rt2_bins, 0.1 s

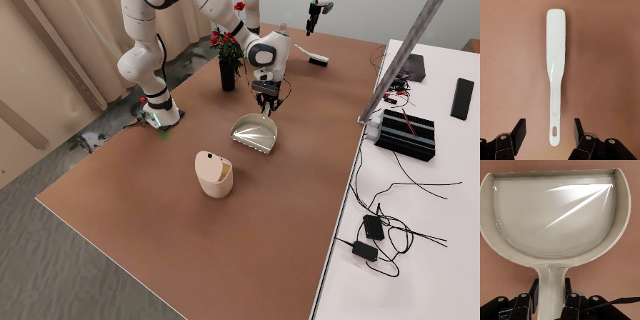R 517 -317 97, -2 -23 -97, -100 3 1, 34. L 464 491 187, 0 0 -100, -9 -100 0, 62. Camera 816 -1084 770, -32 52 -79, 87 49 -3

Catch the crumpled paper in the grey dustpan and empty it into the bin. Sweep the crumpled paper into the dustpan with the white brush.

0 128 128 128 128 128 128 255 128 128 128 128 128 128 78
